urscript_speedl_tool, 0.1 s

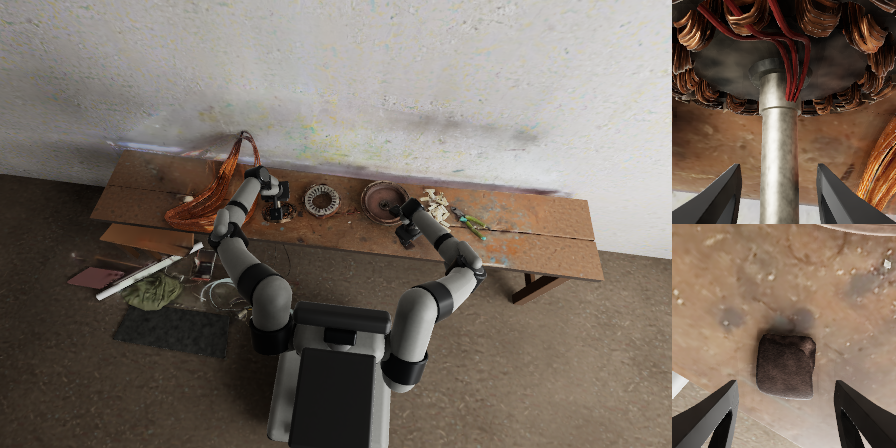R 299 1243 582, 3 100 -3, 81 -1 58, 51. L -203 1194 734, -2 96 27, -100 1 -10, 40. Camera 1281, 2 89 46, 100 -2 0

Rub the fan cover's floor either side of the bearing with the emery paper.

speedl(in_tool([0.011, -0.006, 0.039, 0.00, 0.00, 0.00]), a=5) # right
rq_move(106) # right
speedl(in_tool([-0.014, 0.006, -0.028, -0.01, -0.05, -0.02]), a=5) # left
rq_move(126) # left
